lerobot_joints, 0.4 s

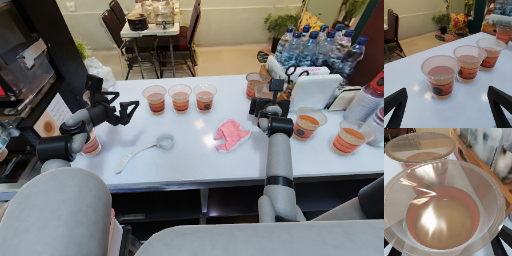R joints 9 -15 8 -111 -18 34 -5, 654 -237 55, 92 -17 -35, -18 -98 0, 88. L joints 16 27 28 -128 25 29 -48, 561 268 161, 81 -56 -15, -57 -82 0, 89. Torso joints 680. Base. Camera 65 60 530, 70 0 -72, -2 -100 -2
{"right_j1.pos": 8.8, "right_j2.pos": -14.5, "right_j3.pos": 7.9, "right_j4.pos": -110.5, "right_j5.pos": -18.1, "right_j6.pos": 33.8, "right_j7.pos": -5.2, "right_grip.pos": 98, "left_j1.pos": 15.9, "left_j2.pos": 27.1, "left_j3.pos": 28.2, "left_j4.pos": -127.9, "left_j5.pos": 25.2, "left_j6.pos": 28.7, "left_j7.pos": -47.5, "left_grip.pos": 99, "t1.pos": 680.0, "forward.pos": 0.0, "left.pos": 0.0, "turn_left.pos": 0.0}

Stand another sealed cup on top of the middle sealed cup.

{"right_j1.pos": 7.3, "right_j2.pos": -14.8, "right_j3.pos": 8.9, "right_j4.pos": -107.3, "right_j5.pos": -17.9, "right_j6.pos": 31.8, "right_j7.pos": -5.2, "right_grip.pos": 93, "left_j1.pos": 15.9, "left_j2.pos": 27.1, "left_j3.pos": 28.2, "left_j4.pos": -127.9, "left_j5.pos": 25.2, "left_j6.pos": 28.7, "left_j7.pos": -47.5, "left_grip.pos": 99, "t1.pos": 680.0, "forward.pos": -0.1, "left.pos": 0.0, "turn_left.pos": 0.0}
